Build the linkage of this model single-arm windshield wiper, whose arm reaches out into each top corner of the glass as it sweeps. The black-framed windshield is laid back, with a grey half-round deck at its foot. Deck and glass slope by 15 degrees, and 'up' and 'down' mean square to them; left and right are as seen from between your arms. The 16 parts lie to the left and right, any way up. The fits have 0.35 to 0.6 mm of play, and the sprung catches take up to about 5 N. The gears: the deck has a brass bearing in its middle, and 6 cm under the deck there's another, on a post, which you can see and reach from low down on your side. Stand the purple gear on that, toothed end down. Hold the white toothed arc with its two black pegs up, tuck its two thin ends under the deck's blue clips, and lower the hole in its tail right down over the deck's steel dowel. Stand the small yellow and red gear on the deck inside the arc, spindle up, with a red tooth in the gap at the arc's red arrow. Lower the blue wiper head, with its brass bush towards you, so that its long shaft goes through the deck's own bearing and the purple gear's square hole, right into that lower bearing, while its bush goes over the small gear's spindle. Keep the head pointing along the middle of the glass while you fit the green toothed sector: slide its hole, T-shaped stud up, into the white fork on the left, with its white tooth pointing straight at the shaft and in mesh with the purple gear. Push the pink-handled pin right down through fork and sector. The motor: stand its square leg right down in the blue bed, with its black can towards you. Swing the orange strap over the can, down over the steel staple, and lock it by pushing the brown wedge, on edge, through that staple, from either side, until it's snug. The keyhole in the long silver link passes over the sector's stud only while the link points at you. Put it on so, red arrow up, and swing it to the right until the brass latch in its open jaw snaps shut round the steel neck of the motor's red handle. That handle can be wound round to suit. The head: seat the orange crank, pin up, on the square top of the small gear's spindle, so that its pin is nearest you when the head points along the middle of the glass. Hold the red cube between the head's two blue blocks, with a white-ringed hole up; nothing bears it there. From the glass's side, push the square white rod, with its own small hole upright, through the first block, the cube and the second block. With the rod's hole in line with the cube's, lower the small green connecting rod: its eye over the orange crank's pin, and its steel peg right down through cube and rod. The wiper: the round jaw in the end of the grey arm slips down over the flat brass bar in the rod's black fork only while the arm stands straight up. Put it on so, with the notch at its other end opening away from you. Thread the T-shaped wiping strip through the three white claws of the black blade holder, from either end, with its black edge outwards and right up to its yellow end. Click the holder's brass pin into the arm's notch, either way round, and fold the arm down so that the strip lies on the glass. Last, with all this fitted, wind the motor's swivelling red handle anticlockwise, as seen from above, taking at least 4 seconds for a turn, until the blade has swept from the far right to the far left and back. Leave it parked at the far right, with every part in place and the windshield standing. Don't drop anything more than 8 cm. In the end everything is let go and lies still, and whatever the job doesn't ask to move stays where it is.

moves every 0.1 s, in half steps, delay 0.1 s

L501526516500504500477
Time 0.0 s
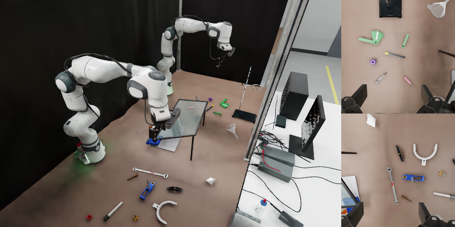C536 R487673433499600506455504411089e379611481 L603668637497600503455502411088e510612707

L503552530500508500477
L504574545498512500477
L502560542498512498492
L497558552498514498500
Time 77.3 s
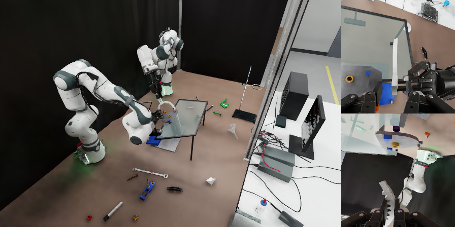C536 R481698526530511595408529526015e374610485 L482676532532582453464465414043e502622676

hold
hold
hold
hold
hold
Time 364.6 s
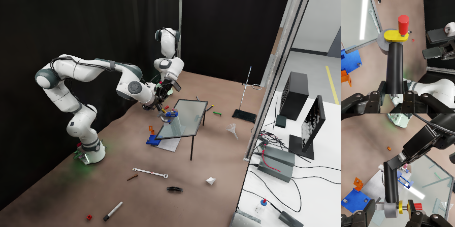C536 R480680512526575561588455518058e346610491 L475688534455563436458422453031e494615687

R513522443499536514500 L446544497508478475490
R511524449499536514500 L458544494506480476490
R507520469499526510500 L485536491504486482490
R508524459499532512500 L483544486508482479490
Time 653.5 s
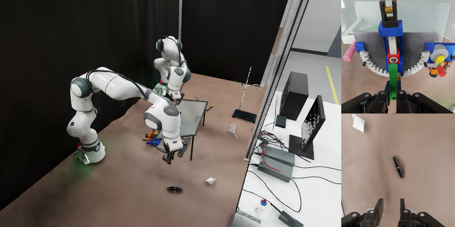C536 R501712426498600505455504411030e398618478 L490720556471595508468498405011e497629667

L502510500
L502510500
L504510500500500496490
L504512500
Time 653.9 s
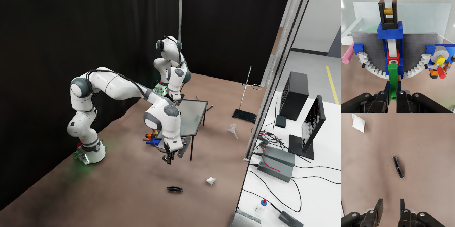C536 R501712426498600505455504411030e398618478 L490721555471595508468498405011e498629666

L504514500
L504514500498502496490
L504516500
L504512500
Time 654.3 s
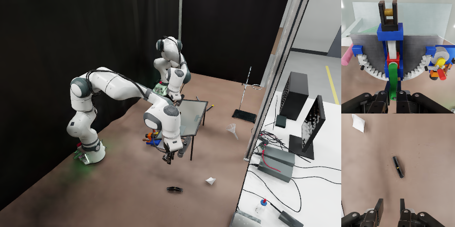C536 R501712426498600505455504411030e398618478 L490723555471596507469498405011e498629666

L504508500
L504508500
L504508500
L504508500
L504508500
L504508500
L504508500
L502504500501500494514
L502500500501500494509
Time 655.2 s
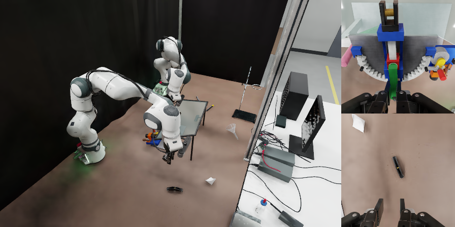C536 R501712426498600505455504411030e398618478 L490723555471596507468497405011e498629666

L504486498501500494509
L510472499
L520444496
L529420495
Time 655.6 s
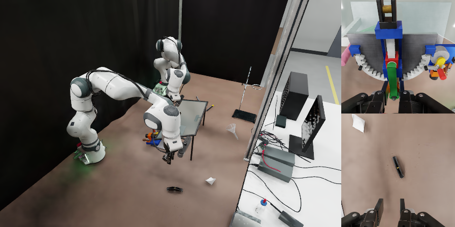C536 R501712426498600505455504411030e398618478 L489723555472596507468497405020e497629666

L528426499
L526442502503498494500
L521462508505498494500
L517474512505498494500
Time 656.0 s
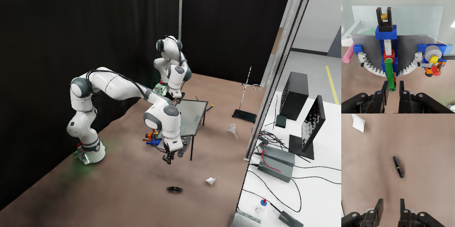C536 R501712426498600505455504411030e398618478 L491716553472596506467496406020e498629666

L517478512505498494500
L517478510505498494500
L513480507
L510484505
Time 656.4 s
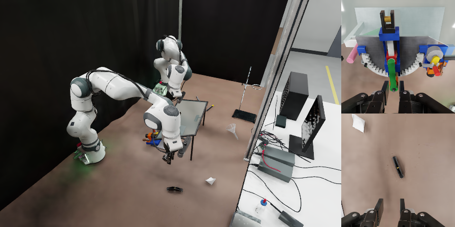C536 R501712426498600505455504411030e398618478 L492715554473596507467498406020e498629666

L504490504
L500496504
hold
hold
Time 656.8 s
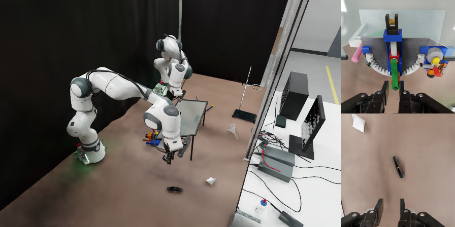C536 R501712426498600505455504411030e398618478 L493713554474596508468499405020e498629667

hold
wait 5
L514494525507490495540
L529486551513478487540
L531484553513478487540
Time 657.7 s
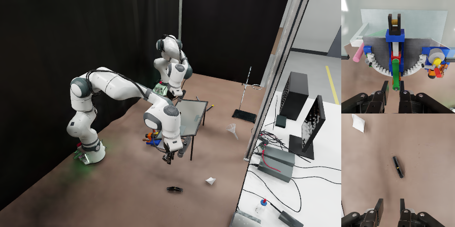C536 R501712426498600505455504411030e398618478 L494714555475596509471501404027e498628667

L538478566514474483529
L541476574516472481516
L534480563514476483500
L536482568516474483500
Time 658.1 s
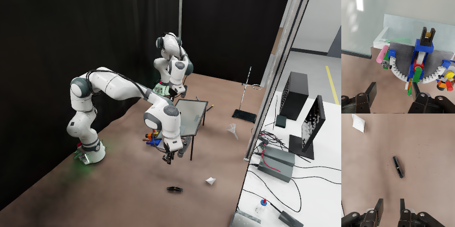C536 R501712426498600505455504411030e398618478 L500711564482597514484511402062e497625672

L540484572518472482500
L533490559513476485500
L536492564514474483500
L540492570516472481500
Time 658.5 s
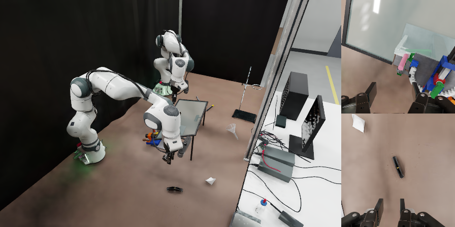C536 R501712426498600505455504411030e398618478 L506709574488597520499520402062e496622676

L533494559513476485500
L536494564515474485500
L542494568516472483500
L535496557513476485500
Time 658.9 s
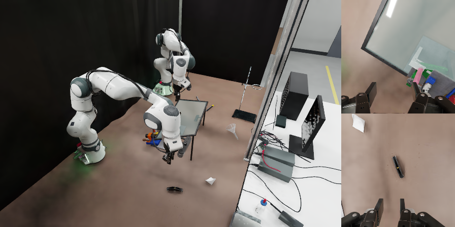C536 R501712426498600505455504411030e398618478 L513708583493596527515528405062e496619680

L537498560514476483500
L540498566516472481500
L533500555513478485500
L539502560515476485500
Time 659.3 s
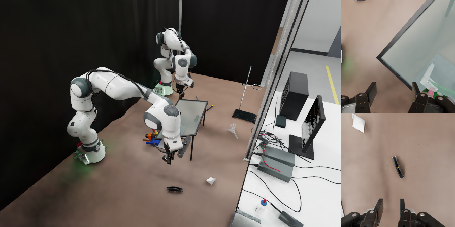C536 R501712426498600505455504411030e398618478 L519708593497594535531534411062e497618682

L544504564516472483500
L537502556513476485500
L541506558514476483500
L546508563516474481500
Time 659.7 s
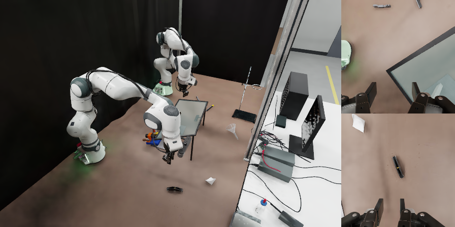C536 R501712426498600505455504411030e398618478 L526709602499591542546538420062e497617683

L539506554513476485500
L543510556513474485500
L549514561516472483500
L543512552513476485500
